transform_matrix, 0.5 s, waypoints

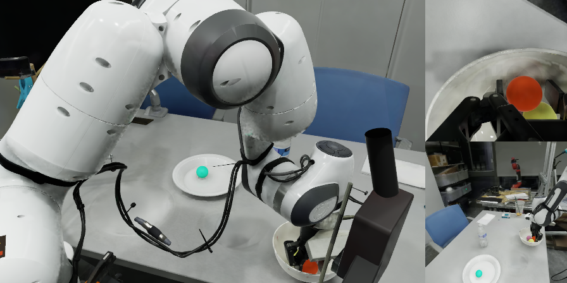R 474 -270 32, 0 0 -100, -67 74 0, 52. Camera -172 -401 780, 72 45 -53, 53 -85 0
matrix: -0.742 -0.670 0.002 0.474 -0.670 0.742 0.002 -0.270 -0.003 0.000 -1.000 0.032; gripper: 0.052

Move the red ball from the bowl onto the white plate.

matrix: -0.743 -0.669 0.001 0.474 -0.669 0.743 0.001 -0.270 -0.002 0.000 -1.000 0.034; gripper: 0.039
